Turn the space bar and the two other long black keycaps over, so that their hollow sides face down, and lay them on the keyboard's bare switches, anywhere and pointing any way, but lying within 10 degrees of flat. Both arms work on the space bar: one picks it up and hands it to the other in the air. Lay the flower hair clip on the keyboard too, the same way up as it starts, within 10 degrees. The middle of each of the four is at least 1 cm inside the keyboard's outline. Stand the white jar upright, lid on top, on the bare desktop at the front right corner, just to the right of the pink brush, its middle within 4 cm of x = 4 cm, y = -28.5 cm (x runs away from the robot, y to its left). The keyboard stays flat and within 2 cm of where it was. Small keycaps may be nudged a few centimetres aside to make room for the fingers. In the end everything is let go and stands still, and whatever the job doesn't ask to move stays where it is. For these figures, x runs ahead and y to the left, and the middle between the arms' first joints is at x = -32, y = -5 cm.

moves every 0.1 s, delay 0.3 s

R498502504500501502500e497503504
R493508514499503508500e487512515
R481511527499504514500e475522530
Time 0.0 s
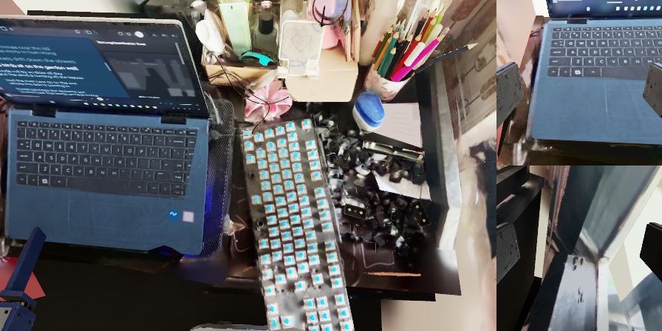C572 R613617262504536593595470507086e621602120 L415620266504539592600502495086e407602124

R463510539499503520500e465526543
R442504548498499522500e460526555
R423493552499496522500e458521563
R412479550500493520500e459513563
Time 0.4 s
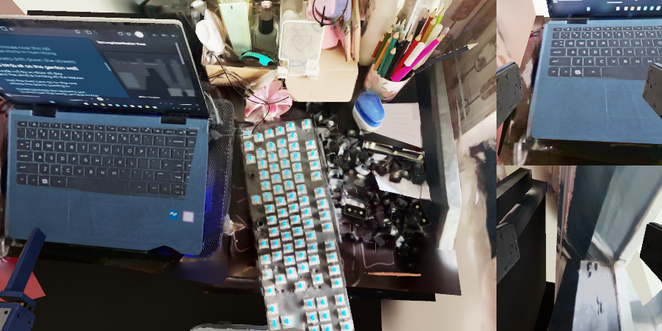C572 R609619269503537593598481504086e616606126 L415620266504539592600502495086e407602124

R411470541500490516500e464505558
R426469529501491512500e471500545
R454479515501494507500e483498526
R482491505500498503500e493499510
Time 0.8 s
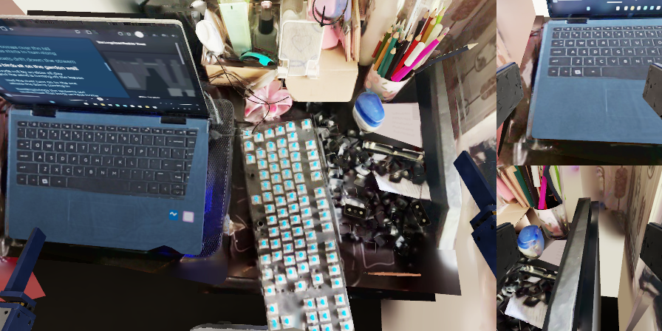C572 R574615293483536592598515512086e599615153 L415620266504539592600502495086e407602124

R497499502
hold
hold
hold
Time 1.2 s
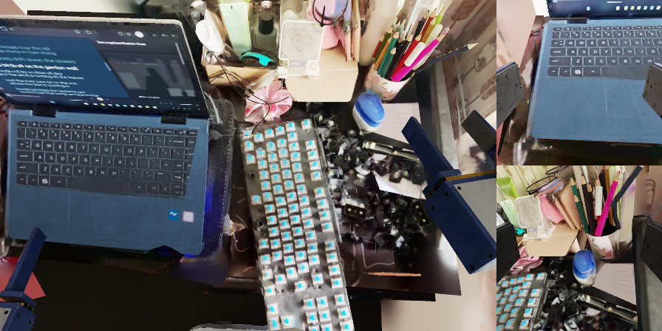C572 R558608299474533591595523520086e592614165 L415620266504539592600502495086e407602124

hold
R497506503498499499500e500500505
R491519512493497496500e498498521
R485532521487495493500e494494540
R482538525483494489500e492489554
R482537524480493486500e490481562
R486530520479493485500e489474565
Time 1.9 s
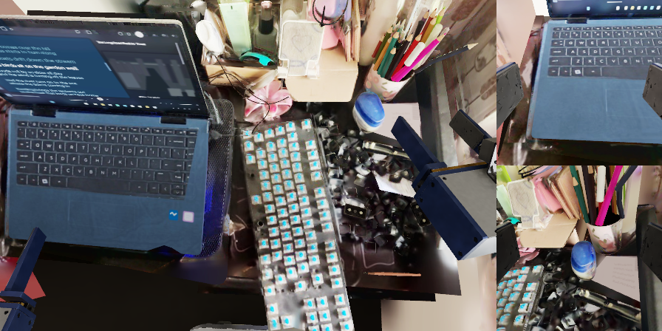C572 R556615303472542587596521520086e592613172 L415620266504539592600502495086e407602124

R493519513480494485500e490469560
R499510507482495485500e491468551
R503502503487497488500e492472538
R503498501492498493500e496483521
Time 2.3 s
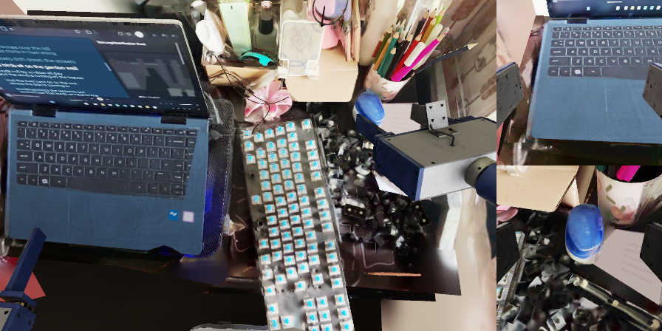C572 R549631311476571566596509525086e589605197 L415620266504539592600502495086e407602124

R501498501497499497500e498493509
hold
hold
hold
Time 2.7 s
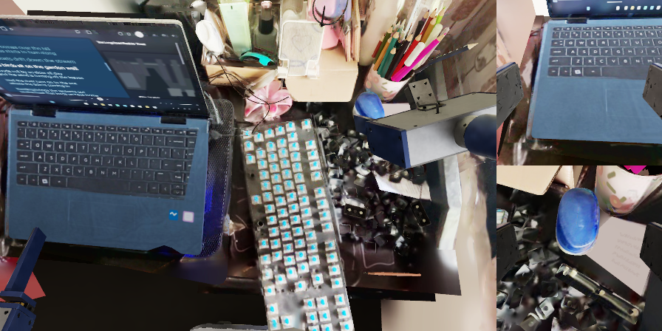C572 R550632313484585551596500529086e586595212 L415620266504539592600502495086e407602124

hold
R499505502500500500491
R497510505500500500491
R497509505500500500490
R497508505500501500492
R497507504500501500491
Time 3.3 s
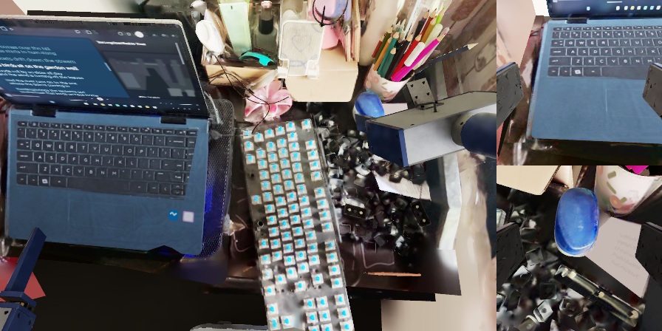C572 R550634313485585551596500529079e586595212 L415620266504539592600502495086e407602124

R497506504500500500493
R499506504
R499506503
R499505503
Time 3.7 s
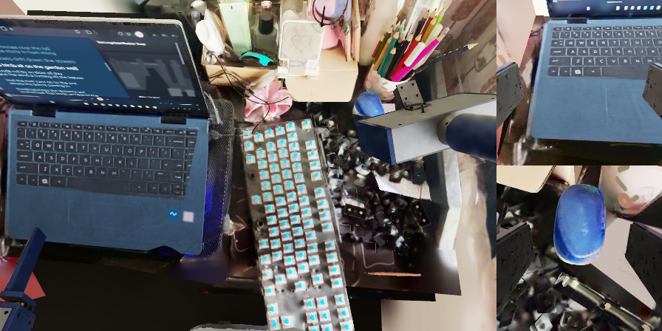C572 R549637315485585551596500528064e585594212 L415620266504539592600502495086e407602124

R499504503
R499504503
R499504502
R499503502500500500495
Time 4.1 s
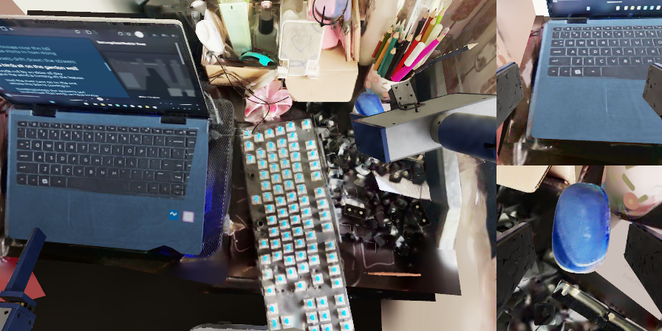C572 R548640317485585551596500528063e585594213 L415620266504539592600502495086e407602124

R499503502500500500495
R499503502
R499503502
R499503502
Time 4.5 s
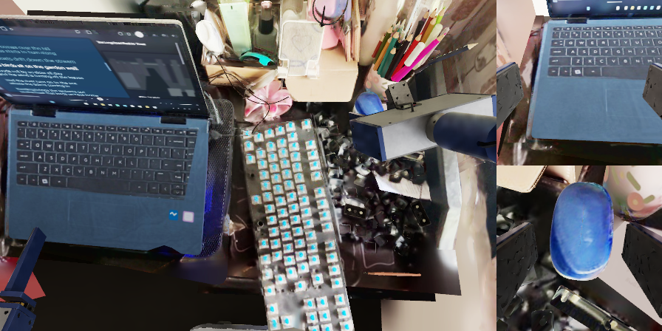C572 R548642317485585551596500528059e585594213 L415620266504539592600502495086e407602124

R500504502
R499504502
R499503503
R499503503
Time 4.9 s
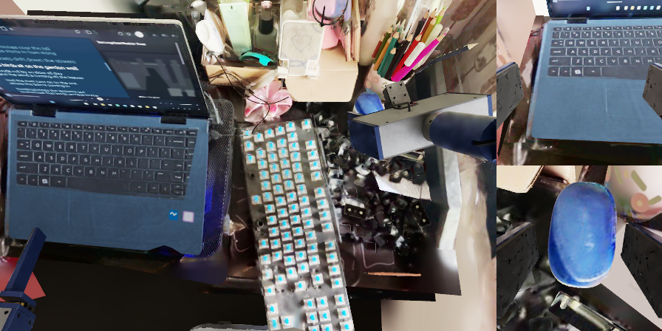C572 R547643318485585551596500528059e584593214 L415620266504539592600502495086e407602124

R499504502
R499502501
R500500501500500500471
R500500501500500500471
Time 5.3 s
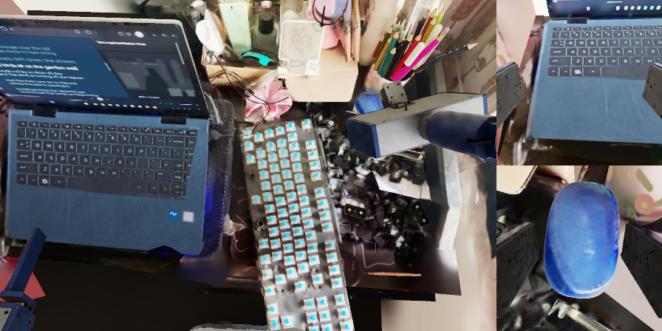C572 R547645319485585551596500528059e584593214 L415620266504539592600502495086e407602124

R500500500500500500488
R500500500500500500487
R500500500500500500487
hold
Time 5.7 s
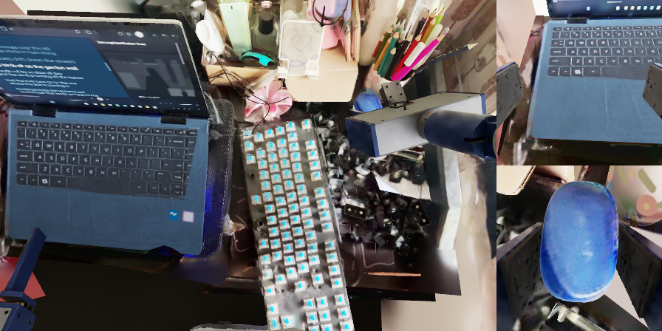C572 R547645320485585551596500528043e584592214 L415620266504539592600502495086e407602124

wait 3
R500488497
R501475495
R505471486501498500490
R508472476500496500490
R510474469500495500490
R512473465500495500490
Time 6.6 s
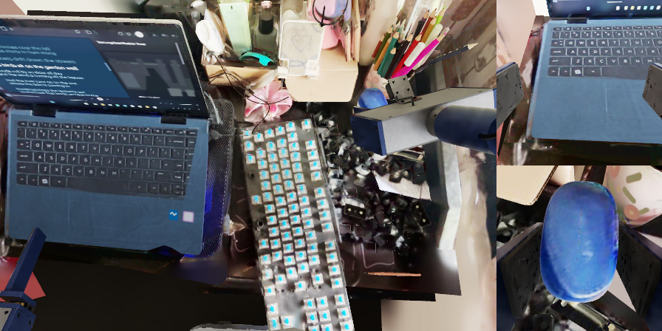C572 R548638318485585551596500529043e585593214 L415620266504539592600502495086e407602124

R513473463500495500490
R512473463500494500490
R510479469500495500490
R509482475500496500490
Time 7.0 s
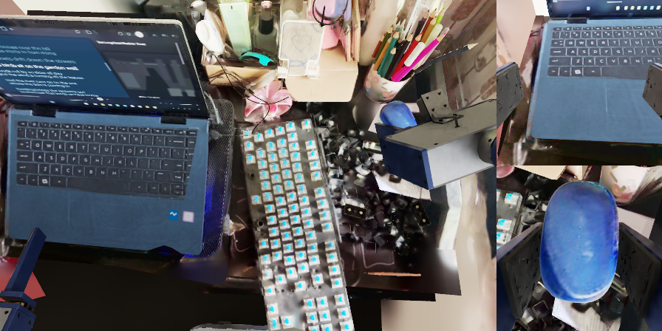C572 R551627306482585550594500535043e589597210 L415620266504539592600502495086e407602124

R505491487
R501498498
hold
hold
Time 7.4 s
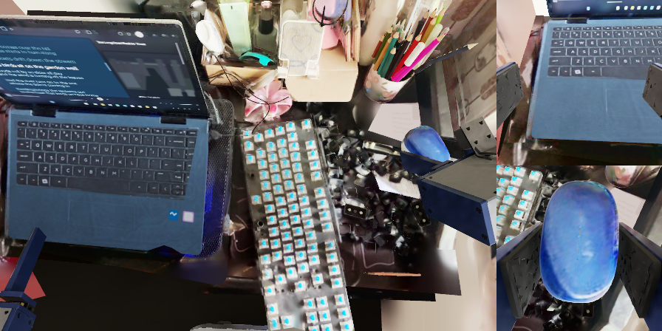C572 R555617291478585548591500542043e594600207 L415620266504539592600502495086e407602124

R502503496e502504495
R508512484500500501490e509513482
R515523468e517522466
R520528454500498501490e522526452
R521528444499497501490e526525443
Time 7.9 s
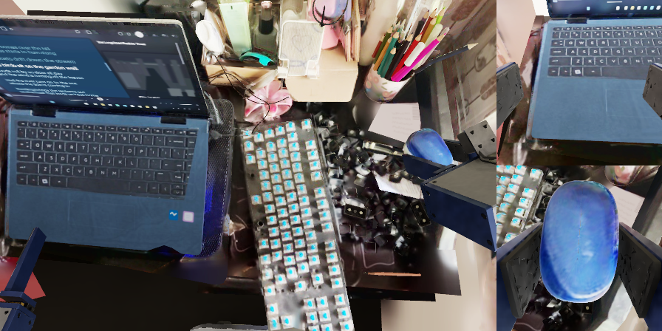C572 R556618289477585548591500542043e596602204 L415620266504539592600502495086e407602124

R518524440499496500490e526519441
R513520441500495498490e524513444
R509513451500495498490e520507454
R505507469500496499490e512503473
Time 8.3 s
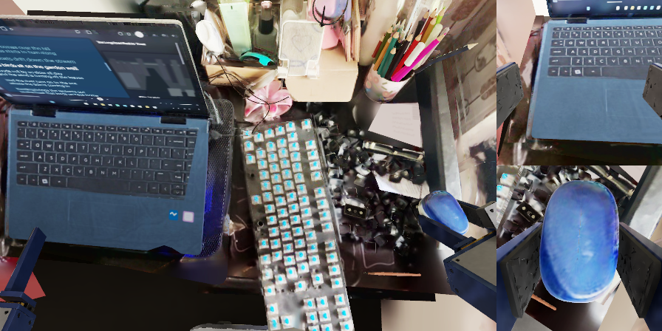C572 R563628269475584547589501545043e604611185 L415620266504539592600502495086e407602124

R502502489e505501490
hold
hold
hold
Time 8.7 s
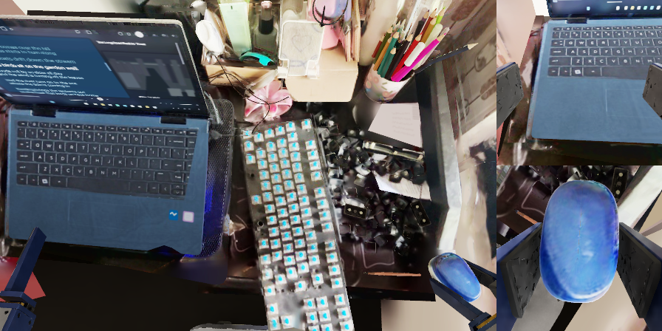C572 R566633251473585546586500551043e611614168 L415620266504539592600502495086e407602124

hold
L508502505500500498500e505504505
L531506519501501492500e519513518
L563503537503504485500e536521536
L594489551505507481500e549523552
L618465559508511479500e556519563
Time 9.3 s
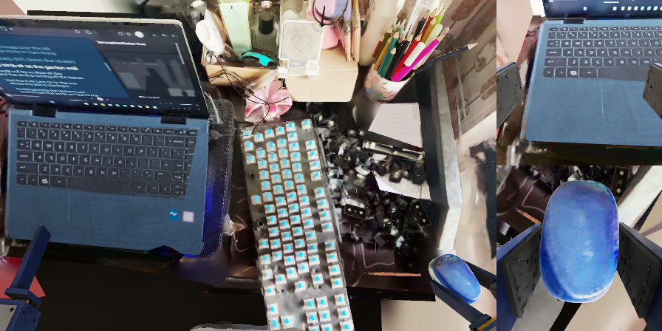C572 R566633251473585546586500551043e611614168 L418621268505538592600500494086e410604127

L629439557511514480500e557509568
L623423545512514484500e552500564
L599424528511513489500e541494551
L559448514507508494500e525493531
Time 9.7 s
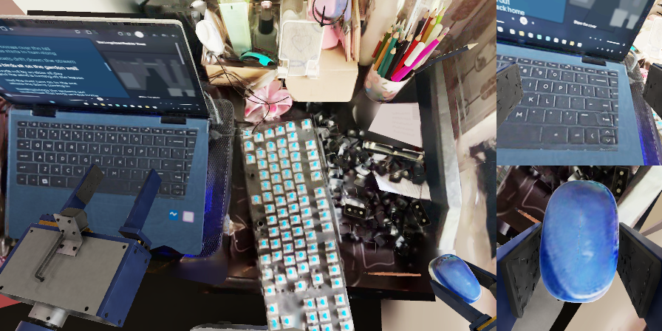C572 R566633251473585546586500551043e611614168 L463614288527528592594472480086e430612147

L522478505503503497500e509497512
L503496501
hold
hold
